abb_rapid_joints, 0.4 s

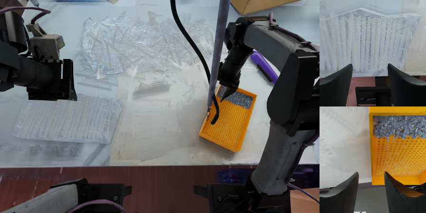R joints 4 126 102 -78 -7 30, 340 -187 63, -22 10 -97, -44 -90 0, 40. L joints 11 78 76 -66 5 11, 270 295 195, 38 -1 -92, -1 -100 0, 55. Camera 49 23 622, 40 0 -92, 0 -100 0
T_ROB_R: MoveAbsJ [3.8,126.4,101.9,-77.6,-6.9,29.5], vmax, fine, tool0;
T_ROB_R: g_MoveTo 40.5;
T_ROB_L: MoveAbsJ [10.8,78.3,76.1,-65.6,4.6,10.6], vmax, fine, tool0;
T_ROB_L: g_MoveTo 55.0;

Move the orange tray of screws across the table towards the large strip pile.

T_ROB_R: MoveAbsJ [4.1,128.2,97.2,-71.8,-6.6,30.1], vmax, fine, tool0;
T_ROB_R: g_MoveTo 39.8;
T_ROB_L: g_MoveTo 55.3;
